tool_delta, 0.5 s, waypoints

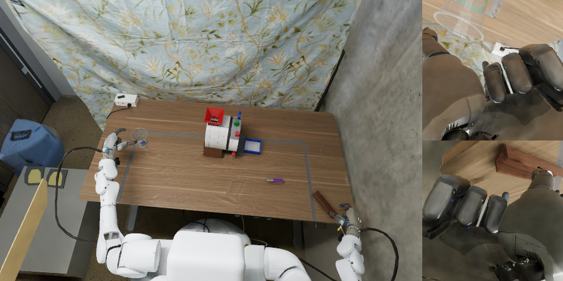R 642 1266 394, -22 86 46, -90 1 -44, 52, tips -43 -142 236, -38 -206 236, -9 -152 134, 12 -153 130, 32 -157 124. L -436 1185 770, 48 71 52, -71 -4 70, 88, tips -66 121 227, -67 226 227, -23 155 127, -2 156 126, 18 164 119. Camera 1329, 1 84 54, 100 -1 0

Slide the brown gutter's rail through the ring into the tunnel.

R508501546500500499503t500500500i500500500m500500500 L500500500500500500503i500500500m500500500
